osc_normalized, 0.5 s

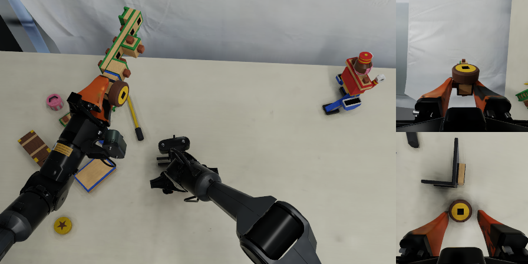R 333 8 29, 24 3 -97, 22 -97 3, 65. L 405 159 338, 94 -35 7, 6 -5 -100, 42. Camera -17 -42 989, 46 2 -89, 4 -100 0

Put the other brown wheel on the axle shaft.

[0.016, 0.002, -0.064, 0.000, 0.000, 0.000, -0.32, 0.000, 0.000, 0.000, 0.000, 0.000, 0.000, 1.00]
